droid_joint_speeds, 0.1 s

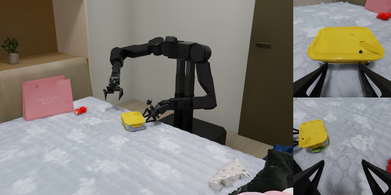R joints -62 59 93 -98 -73 -4 16, 481 -237 126, 60 47 -65, 62 -79 0, 99. L joints 13 -21 -44 95 24 13 -29, 445 56 37, 76 -43 -49, -49 -87 -1, 79. Camera 1700 1211 818, -70 -63 -34, -67 74 0

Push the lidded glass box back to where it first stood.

[0.00, 0.00, 0.00, 0.00, 0.00, 0.00, 0.00, 0.00, 0.36, 0.21, -0.02, -0.45, 0.16, -0.20, 0.00, 0.20]
